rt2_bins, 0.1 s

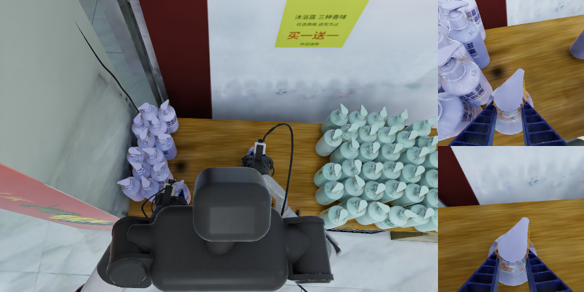R 392 -166 198, 78 -8 -63, -10 -100 0, 33. L 238 163 197, 75 -18 -63, -24 -97 -1, 32. Camera -40 3 1474, 34 -1 -94, -1 -100 0

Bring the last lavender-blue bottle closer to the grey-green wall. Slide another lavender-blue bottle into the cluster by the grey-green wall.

0 128 139 128 128 127 137 255 121 135 128 128 128 132 255
